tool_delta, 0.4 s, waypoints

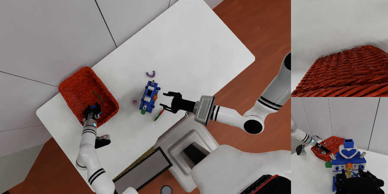R 85 643 47, -82 50 27, 31 1 95, 43. L -288 791 24, -20 76 62, -95 0 -32, 39. Camera 825, 0 100 9, 100 0 0

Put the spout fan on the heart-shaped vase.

R500501500500500499501 L500500500500500500461
